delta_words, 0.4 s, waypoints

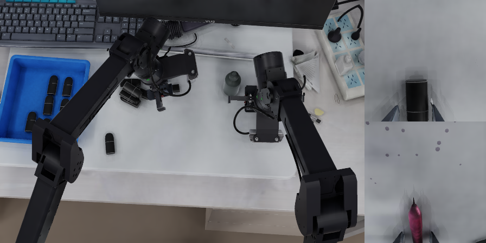R 191 1096 444, -1 95 32, -100 -1 2, 22. L -37 1086 477, 34 94 6, 14 1 -99, 29. Camera 1110, 0 94 34, 100 0 0

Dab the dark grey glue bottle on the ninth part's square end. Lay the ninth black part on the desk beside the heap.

R left 1 up 40 near 17 tipaway 5 tipleft 4 open 2 L left 9 up 34 near 23 tipnear 1 cw 3 tipleft 2 close 1
